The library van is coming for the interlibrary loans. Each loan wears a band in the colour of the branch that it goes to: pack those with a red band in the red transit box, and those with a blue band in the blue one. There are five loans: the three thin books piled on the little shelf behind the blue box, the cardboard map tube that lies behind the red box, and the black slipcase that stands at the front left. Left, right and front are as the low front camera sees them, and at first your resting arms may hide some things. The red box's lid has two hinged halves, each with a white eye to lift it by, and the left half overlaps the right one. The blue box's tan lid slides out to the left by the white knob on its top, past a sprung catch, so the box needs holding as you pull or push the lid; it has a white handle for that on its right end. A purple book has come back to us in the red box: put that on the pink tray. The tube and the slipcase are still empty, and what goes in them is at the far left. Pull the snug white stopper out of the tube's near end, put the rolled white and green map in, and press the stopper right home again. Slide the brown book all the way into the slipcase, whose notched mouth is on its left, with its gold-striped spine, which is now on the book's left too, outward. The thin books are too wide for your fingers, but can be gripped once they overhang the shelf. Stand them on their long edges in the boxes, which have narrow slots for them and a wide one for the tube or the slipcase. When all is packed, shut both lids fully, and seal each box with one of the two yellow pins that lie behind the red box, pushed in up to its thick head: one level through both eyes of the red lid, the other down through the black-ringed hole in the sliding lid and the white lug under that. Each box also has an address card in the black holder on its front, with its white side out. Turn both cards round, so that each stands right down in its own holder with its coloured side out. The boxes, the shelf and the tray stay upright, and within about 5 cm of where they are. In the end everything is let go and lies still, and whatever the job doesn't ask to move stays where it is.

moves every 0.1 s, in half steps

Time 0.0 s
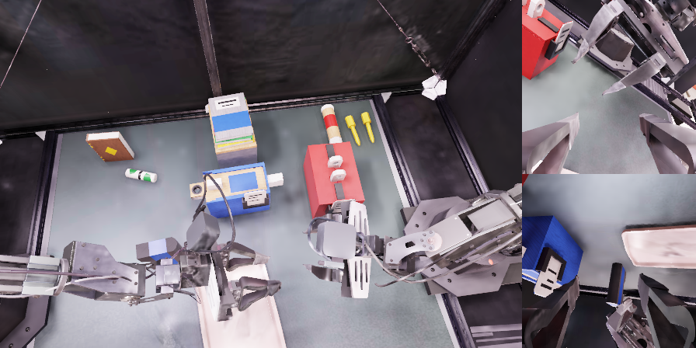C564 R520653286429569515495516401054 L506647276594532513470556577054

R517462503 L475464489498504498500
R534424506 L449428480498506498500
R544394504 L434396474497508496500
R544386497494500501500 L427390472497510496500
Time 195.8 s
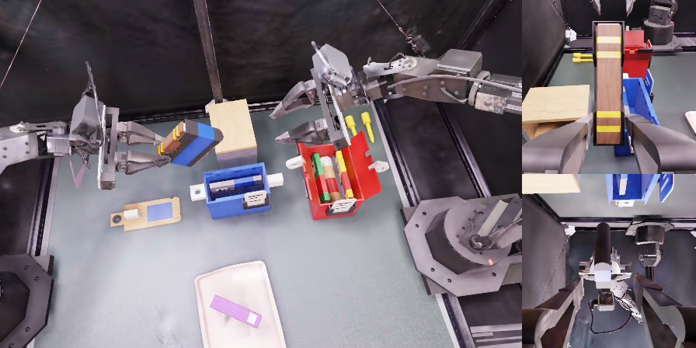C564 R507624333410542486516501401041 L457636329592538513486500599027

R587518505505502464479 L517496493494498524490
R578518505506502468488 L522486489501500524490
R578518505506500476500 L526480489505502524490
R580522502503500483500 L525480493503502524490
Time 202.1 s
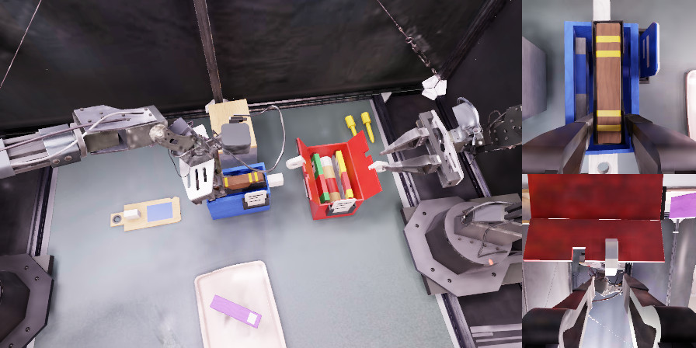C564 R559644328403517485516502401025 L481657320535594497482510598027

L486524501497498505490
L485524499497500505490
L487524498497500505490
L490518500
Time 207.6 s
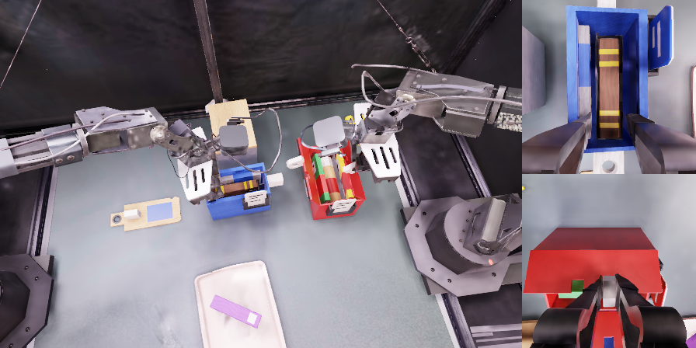C564 R547649326488599498514499401010 L479660320533594495481511598030

R478506500509498453500
R484504499506498470500
R484504501505498475500
R482504500506500470500
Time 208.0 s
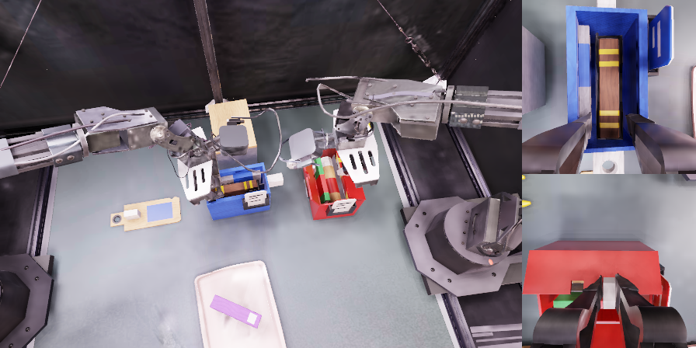C564 R545651325511599501515499401010 L479660320533594495481511598030

R484504499507500472500
R482504502507498472500
R482504500506498468500
R484504499505498473500
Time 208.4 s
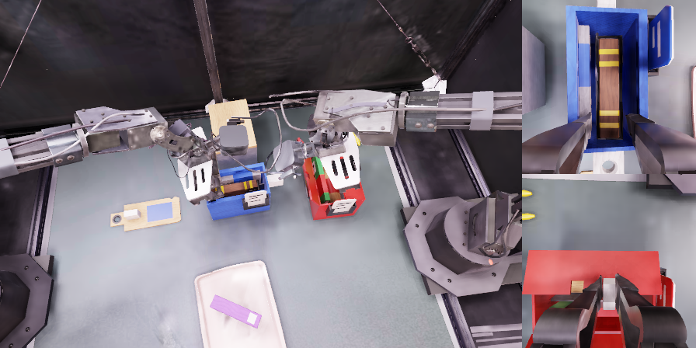C564 R544653325533594503515498401010 L479660320533594495481511598030

R485500499505498485500
R488498500
R490496500
R490496500
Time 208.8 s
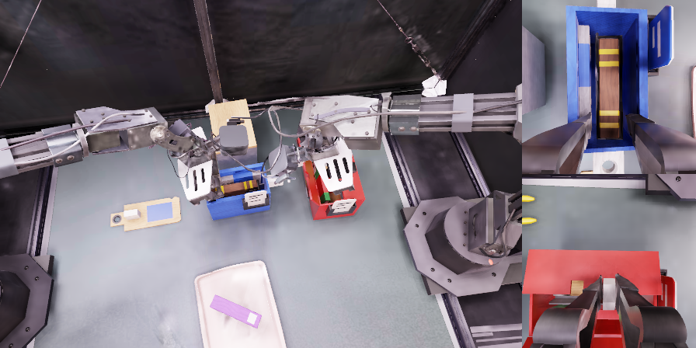C564 R543653325538592504515498401010 L479660320533594495481511598030

R490494500
R490494500
R490494502
R490496500
R492496500
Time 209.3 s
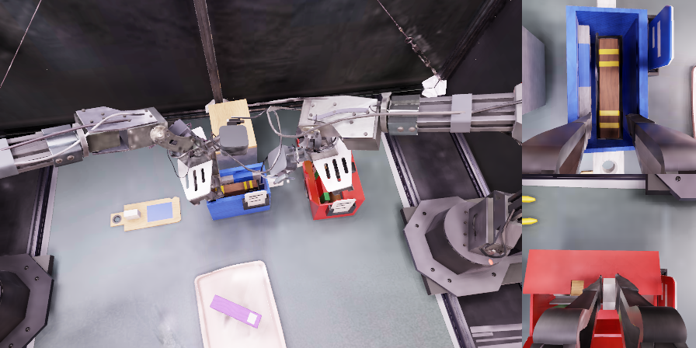C564 R543653325539592505515499401010 L479660320533594495481511598030

R494496499
R496498501
hold
hold
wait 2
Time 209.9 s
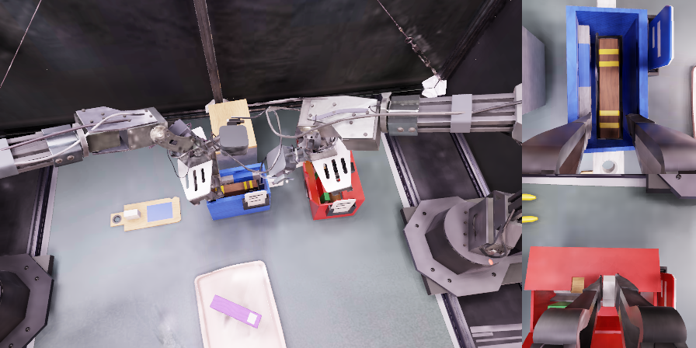C564 R542653325538592505515499401010 L479660320533594495481511598030

R498500500500500502513
R498500500500500502513
R504500499500502498507
R504498501
